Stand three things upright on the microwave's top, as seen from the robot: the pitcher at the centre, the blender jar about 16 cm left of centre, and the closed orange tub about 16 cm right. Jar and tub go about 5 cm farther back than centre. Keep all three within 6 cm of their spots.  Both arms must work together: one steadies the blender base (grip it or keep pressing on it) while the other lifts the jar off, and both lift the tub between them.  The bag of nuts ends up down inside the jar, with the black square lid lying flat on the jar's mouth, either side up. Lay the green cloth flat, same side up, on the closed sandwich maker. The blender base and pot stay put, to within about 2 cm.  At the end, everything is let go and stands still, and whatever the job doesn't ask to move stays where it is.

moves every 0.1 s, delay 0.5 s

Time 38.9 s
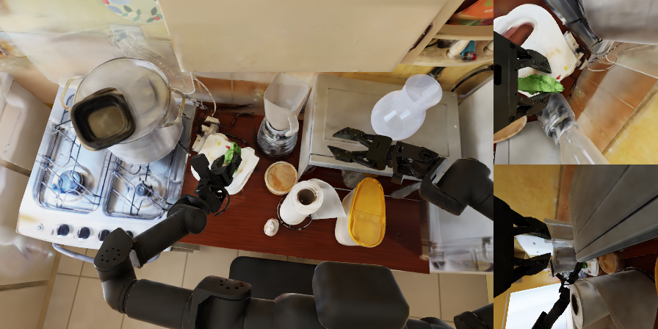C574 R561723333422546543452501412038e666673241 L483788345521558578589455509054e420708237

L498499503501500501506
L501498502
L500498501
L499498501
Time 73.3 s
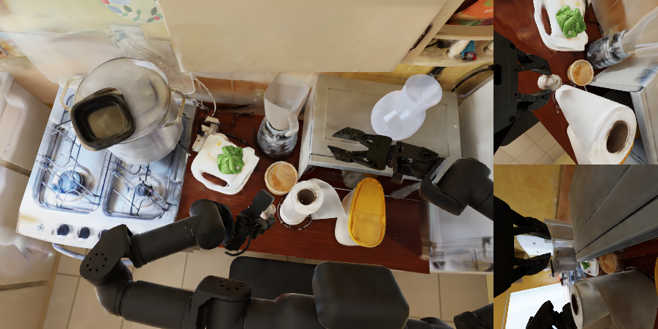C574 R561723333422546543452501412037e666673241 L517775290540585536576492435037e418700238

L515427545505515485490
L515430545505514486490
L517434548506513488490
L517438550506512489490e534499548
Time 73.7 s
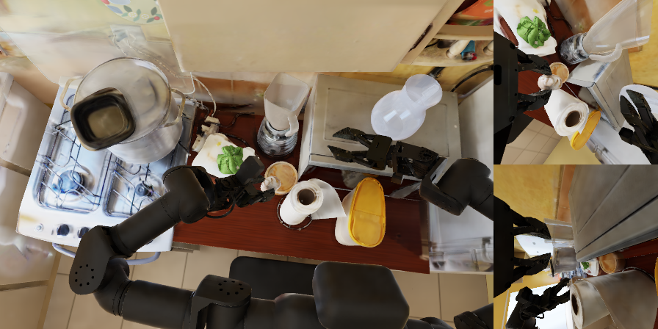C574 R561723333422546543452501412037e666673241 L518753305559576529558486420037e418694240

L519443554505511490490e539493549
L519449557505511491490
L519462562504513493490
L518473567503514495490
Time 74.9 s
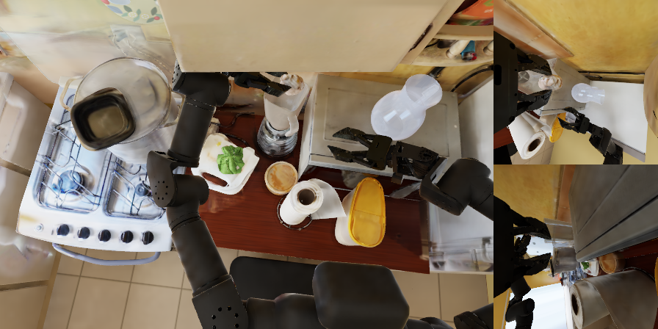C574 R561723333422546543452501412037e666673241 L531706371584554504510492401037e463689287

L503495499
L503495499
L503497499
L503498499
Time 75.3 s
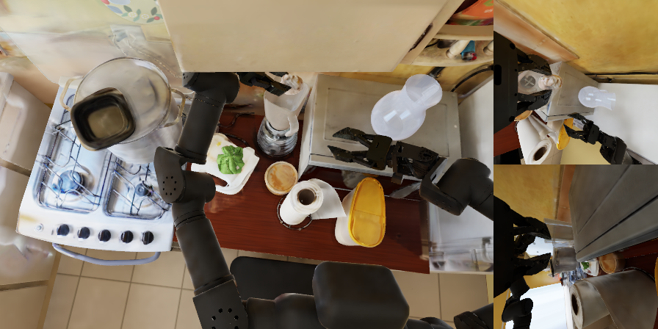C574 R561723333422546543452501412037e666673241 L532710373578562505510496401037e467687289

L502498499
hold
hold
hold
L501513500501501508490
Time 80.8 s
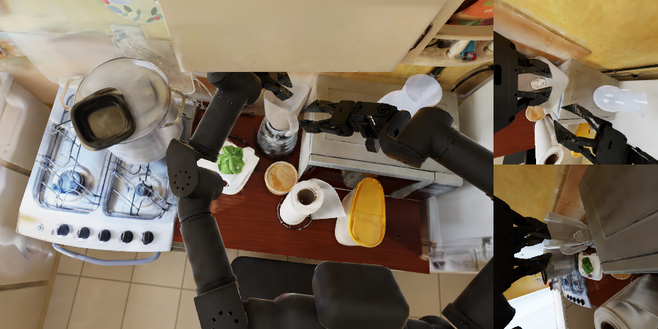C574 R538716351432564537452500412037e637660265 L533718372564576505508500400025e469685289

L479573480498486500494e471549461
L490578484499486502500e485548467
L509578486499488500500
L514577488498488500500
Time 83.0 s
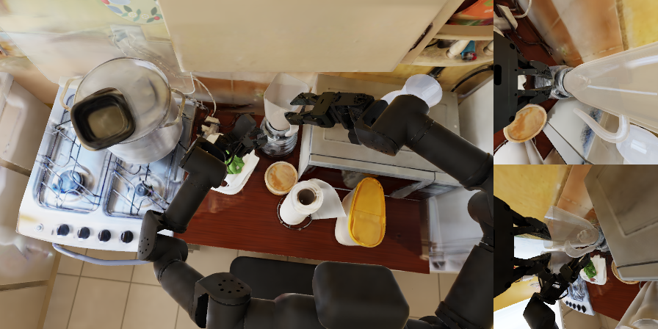C574 R530718357436566538449501414037e625660271 L516771358559564548563500423019e443732254

R492512504499500500463 L504504504
R498506501499500500463 L505504504
R501502501500500500472 L503505503
R500503499500500500490e502507501 L501506501
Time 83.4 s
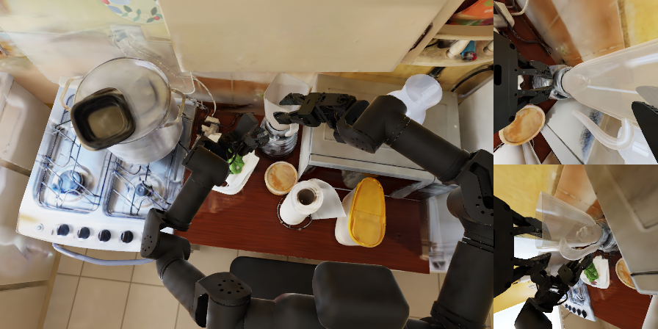C574 R522725361436566539449501414037e617664274 L517773360559565548563500423019e445733255

R500503498500500500490e502508501 L500507501
R500502499499500500490 L500509500
R500502499 L500506499
R500503499 L500505499
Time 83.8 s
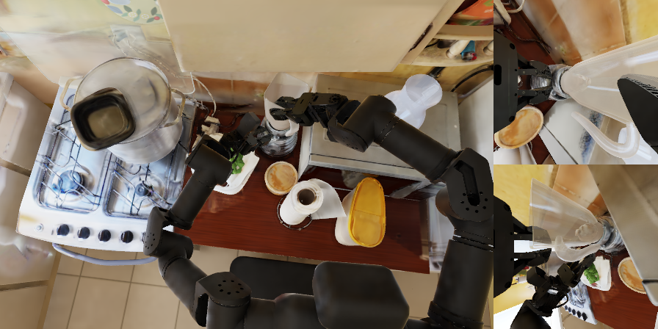C574 R519729363436567538449500414012e613667276 L519774361559564548563500423019e447733256

R500502499 L500505499
R500502499 L500505499
R500502499 L500505499
R501502499 L500505499
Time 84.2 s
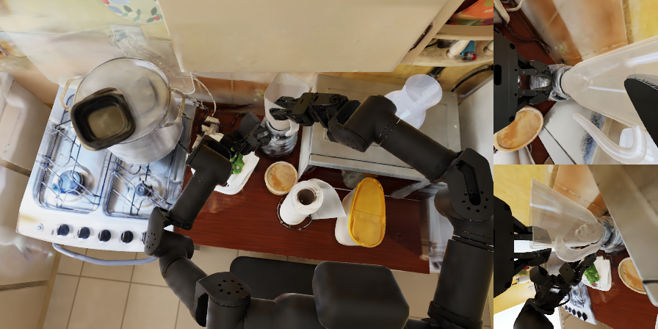C574 R519729363436566538449500414012e613668276 L519776362559564549563500423019e447734256

R501502499 L500505499
R501502499 L500505499
R501502499 L500505499
L500505499
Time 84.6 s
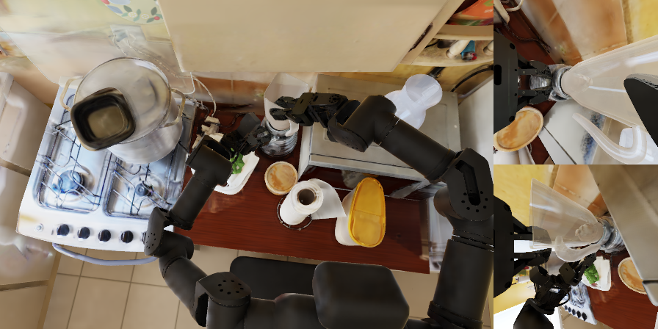C574 R519729363436567538449500414012e613668276 L519776362559564549563500423019e447734256

L500505499
L500505499
L500505499
R500496500 L500505499
R500490501 L500505499
R499486501 L500505499
R498482502 L500505499
R497480503 L500505499
R496479503 L500505499
R496479504502500503490 L500505499
R495479504502500503490 L500505499
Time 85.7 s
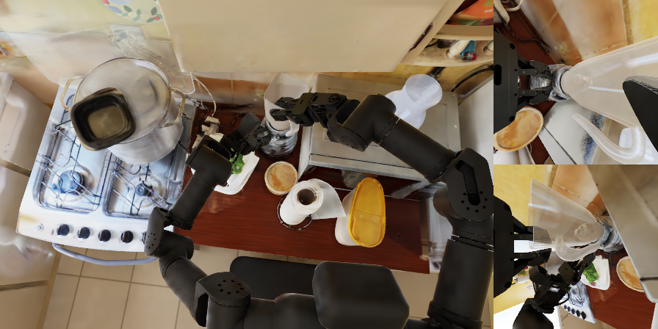C574 R519730363437568537449500414012e612668276 L519776362559564549563500423019e447734256

R495479504503500503490 L500505499
R495480504503500503490 L500505499
R495480504503500503490 L500505499
R495479505502500503490 L500505499
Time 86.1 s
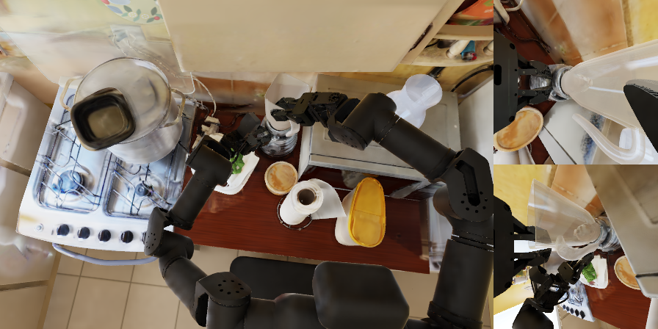C574 R520729362438569537449500414012e612667276 L519776362559564549563500423019e447734256

R495480504502500503490 L500505499
R494480504503500503490 L500505499
R494483504503499503490 L500505499
R494483504502499503490 L500505499
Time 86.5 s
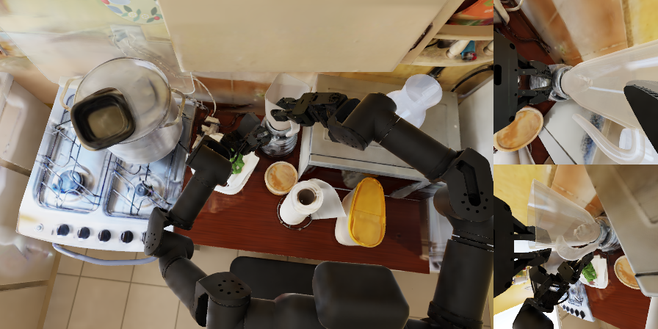C574 R520729362438569537449500414012e612667276 L519776362559564549563500423019e447734256

R494484503502500502490 L500505498
R493485503502500502490 L499505498
R493485502502499502490 L499505498
R493485502502499503490 L499505498
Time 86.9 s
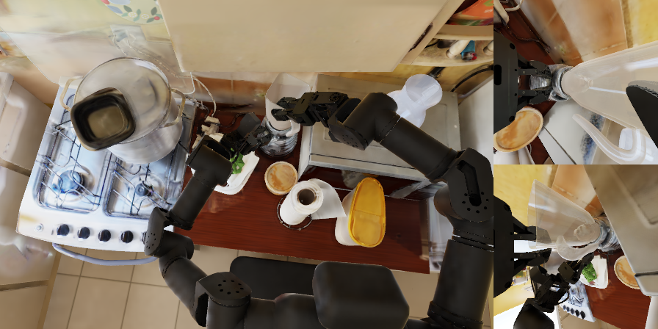C574 R520729362438569537448500414012e612667276 L519776362560564549563500423019e447734256

R493485502502499503490 L499505498
R493485502502499503490 L499505498
R493485502502499502490 L499505498
R493485502502499502490 L500505498
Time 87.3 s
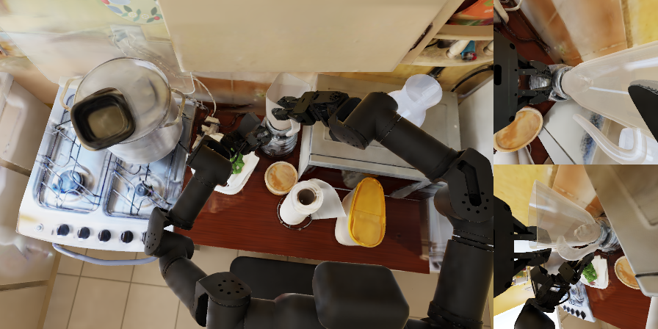C574 R520728363438569537448499414012e612667276 L520776362560564549563500423019e447734256

R493486502502500502490e501500500 L500505498
R494486502502500503490e502500500 L499505498
R500500500500500500490 L500505498
R500500500 L500505498
L500505498
L500505499
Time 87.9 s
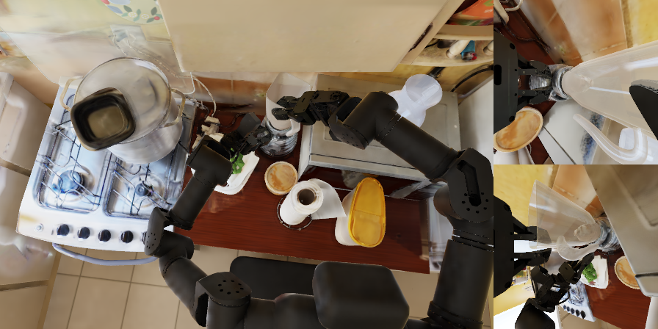C574 R520728363438569537448500414011e612666276 L520776362560564549563500423019e447734256

R500504500 L500505499
R500504500 L500505498
R497501501501500502490 L500505498
R493499503502499504490 L500505499
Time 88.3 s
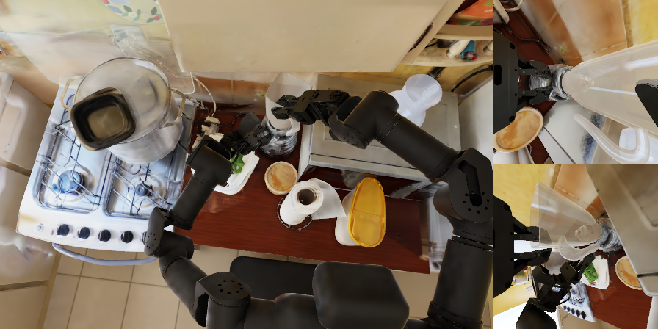C574 R520727363438569537448500414011e612667276 L519776362559564549563500423019e447734256

R493496502502499503490 L500505499
R495494500 L500505499
R495491499 L500505498
R496489499 L500505498
R496492499 L500505499
R495496498 L500505499
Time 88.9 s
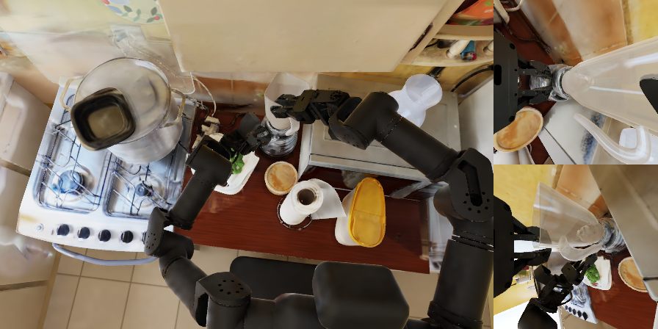C574 R519726364437567538449500414011e612667276 L519776362559564549563500423019e447734256

R495497498 L500505499
R495497498 L500505498
R495498498 L500505498
R495498498 L500505499
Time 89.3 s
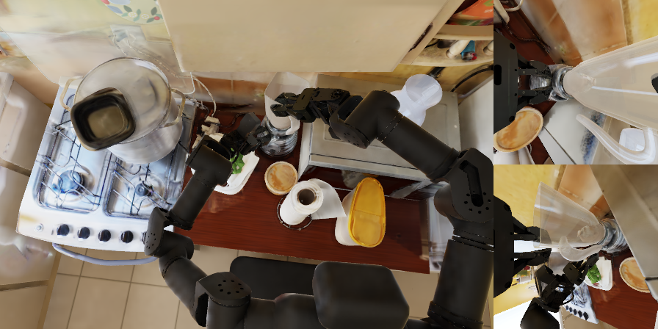C574 R519724364437567539449501414010e612666276 L519776362559564549563500423019e447734256

R496498498 L500505499
R496498498 L500505498
R496498498 L500505498
R496498498 L500505499
R497498498 L500505499
R497498498 L500505498
R497498499 L500505498
R497498499 L500505499
R497499499 L500505499
R497499499 L500505499
R498499499 L500505498
R498499499 L500505498
R498499499 L500505499
R498499499 L500505499
R498499499 L500505499
R498499499 L500505498
R498499499 L500505498
R498490500503503498491 L500505499
R499482502507507495491 L500505499
R498476505512513491491 L500505498
R500477508514518489491 L500505498
R508471501510509491492 L500505499
R518462496507500493492 L500505499
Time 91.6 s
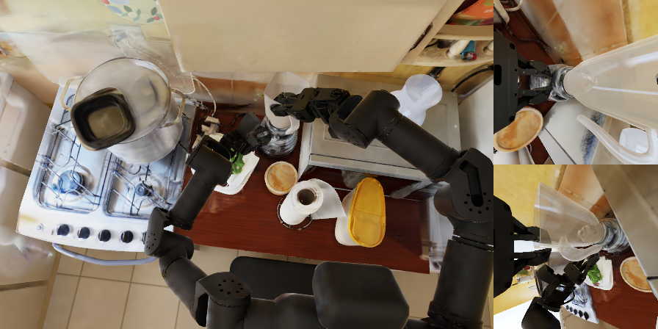C574 R518724364437567540448501415011e611666276 L519776362559564549563500423019e447734256

R535452506506503496492 L500505498
R540452510504506497491 L500505498
R547465511503508498491 L500505499
R556476514503511498492e526495492 L500505499
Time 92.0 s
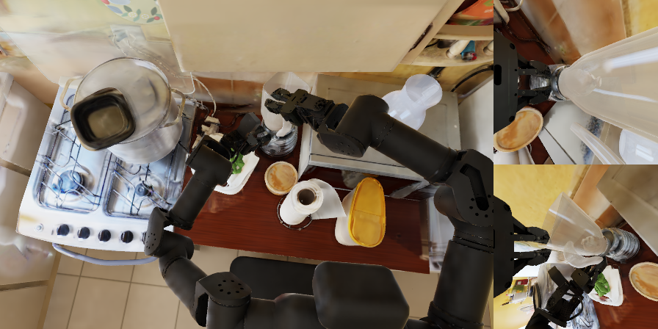C574 R515714363451566557436517425010e610660274 L519776362559564549563500423019e447734256

R566488516502511497492e533502493 L500505498
R566495514501509498491 L500505498
R564502513501508498492 L500505499
R566505515502507498492 L500505499
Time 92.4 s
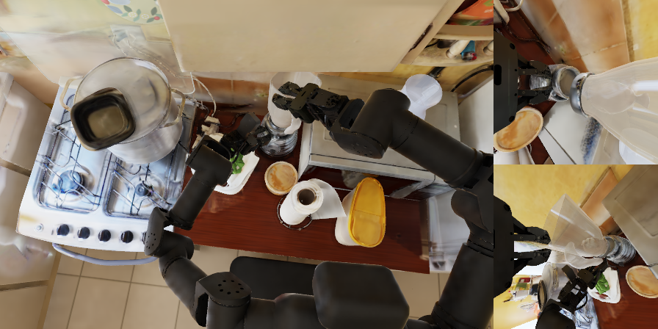C574 R520700360453565559436521426010e613652271 L519776362559564549563500423019e447734256

R565510519501507497492 L500505498
R565514523501508498492 L500505498
R556516519501507497492 L494490491499501501500
R550519514500506497492 L487475484499502502500
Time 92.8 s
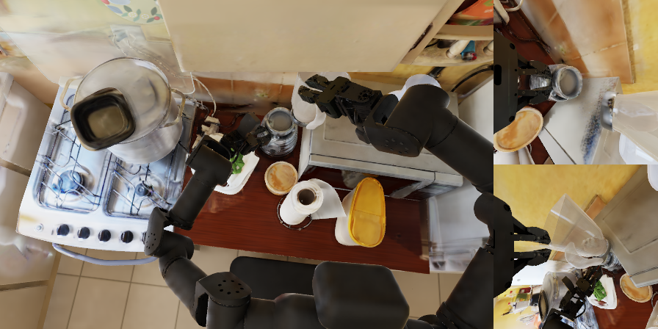C574 R540692362459565564430522432010e624651267 L519776362559564549563500423019e447734256

R533526507499504497492 L499485468497508508510
R523532505499504497493 L517507452494514513510
R511532502495503500493 L532526447493514513517
R505533499491503502494 L533532453494509512512
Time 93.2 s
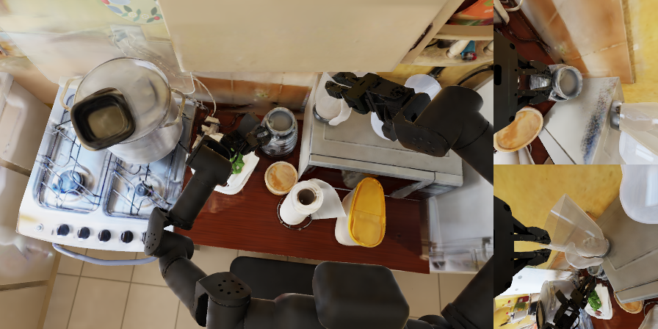C574 R559693367462564567426522436009e635653264 L519776361559564548563500422019e446733256

R501533497490502502494 L534533457493505509516e523517506
R498534495490501502494 L534530460494503507511
R504533496492502499537e497513507 L526523470496502504510
R510533497494502496537 L519517477497501502506
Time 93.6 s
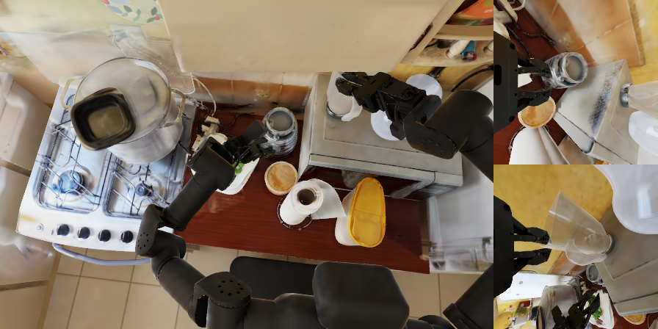C574 R564695370461561569424522439008e639656262 L521775346556574537553502415027e443730256

R513531499495502496532 L507509490
R513523500497502496514 L504503495
R514521500497502496500
R514521500497502496500
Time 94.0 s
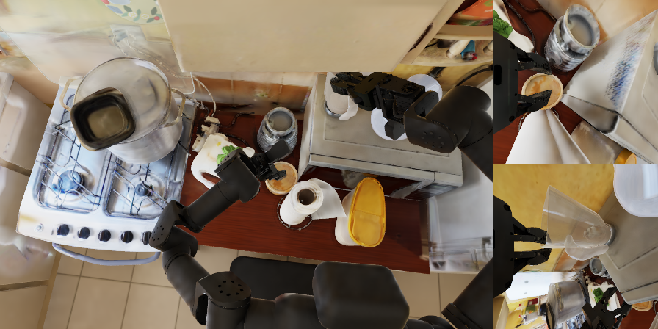C574 R560695369456561566423512438008e638657264 L532786332548583528548501413042e450734258

R511516500498501497500
R507509501
R504503501
R503503501
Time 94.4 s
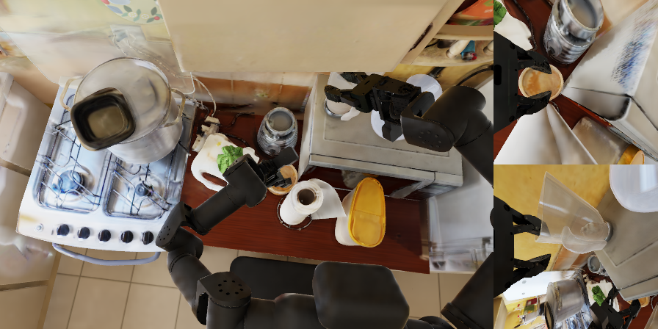C574 R559699369457563564422510438043e637659265 L537790326547585525548500412047e454737258

R503503500
R502502500
R501502500
hold
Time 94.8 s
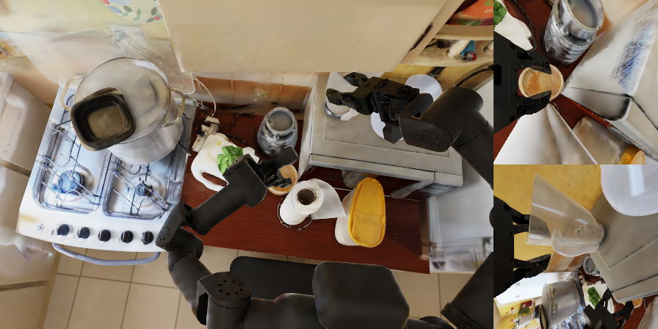C574 R562703368459566563422511438044e637660265 L537790326547585525548500412047e454737258

hold
L500509500
L500517500
L499523498
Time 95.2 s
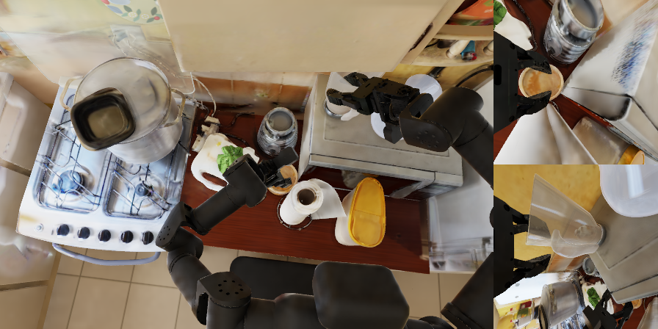C574 R562703369459566563422511438044e637660265 L536790326547585525548500412047e454737258

L499521498
L499513498
L499506499
L499502500
L499502499
L499502499
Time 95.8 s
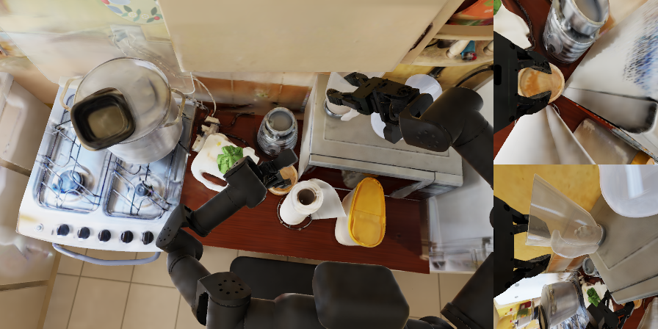C574 R562703369459566563422511438044e637660265 L537795327547584526547501412047e453738256

L499502499
L499502499
L499502499
L499502499
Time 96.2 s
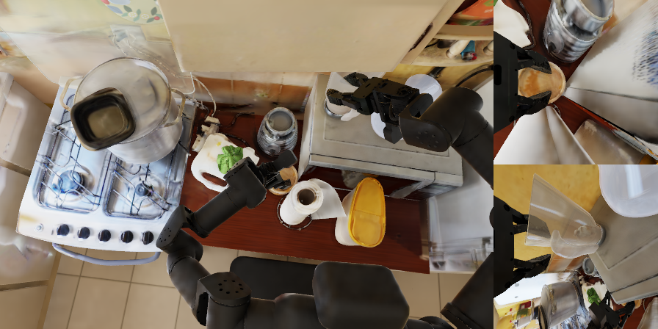C574 R562703369460566563422511438044e638660265 L537798327547584526547500412048e453739256

L499502499
L499502499
L499502499
L499502499
R507489490 L499503499
R513478480 L499505499
R519466476 L488505496
R519459475 L477505492
R515466480 L469506487
R511474486 L470505484
R505484493 L472506480
R502488499 L474506478
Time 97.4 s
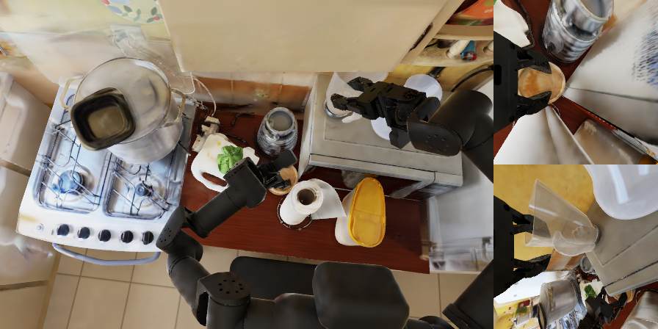C574 R566701363460568562422511438044e641659262 L537798327548584526547500412049e452739255

R499492501 L478506477
R499492501 L481506478
R499492501 L489506485
R499492501 L495505491
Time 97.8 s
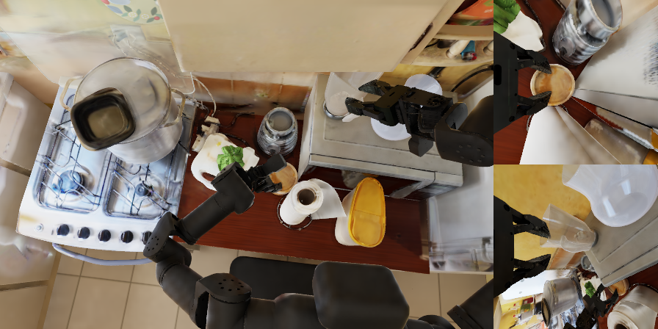C574 R571692355460567562422511438044e646655257 L527798323548584526547501412049e444736249

R500494501 L498505494
R500496501 L499504494
R500498501 L499504494
L499504494
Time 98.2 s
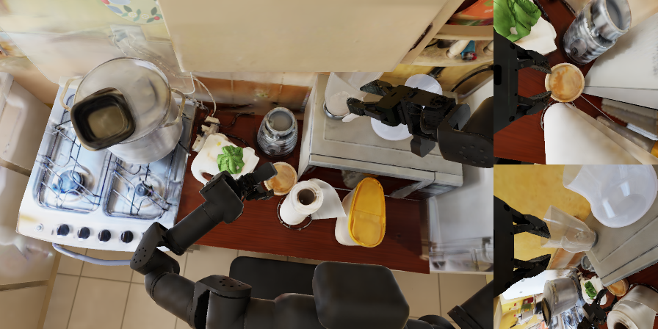C574 R571691355460567562422511438044e647655256 L520798317547584527548501412049e438734242

L499504494
L499504494
L499504495
L499504495
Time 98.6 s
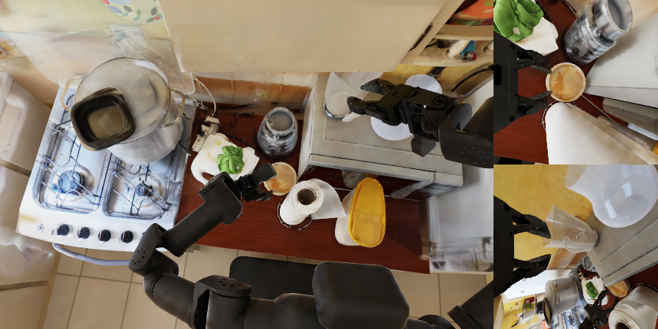C574 R571690355460566563422511438044e647654256 L520798316547584527548501412049e437734242

L499504495
L499504495
L499504495
L502499496
L504493497
L514484504497500500500
L524474516498500499500
L532480527496496498492
L534490532492493499492
L537494533489492499487
L536492535490492498491
